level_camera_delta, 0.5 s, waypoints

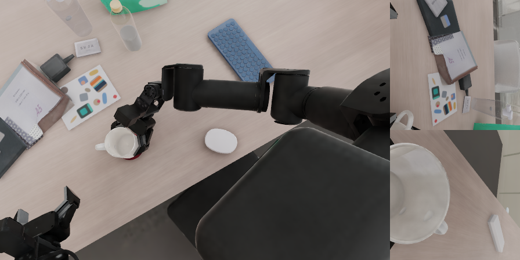R -218 780 87, -54 51 -67, -78 -1 62, 85. L -357 626 -51, -38 58 72, 89 2 46, 107. Camera 833, 0 99 17, 100 0 0

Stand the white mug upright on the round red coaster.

R500500499499500500522 L500500500500500500501
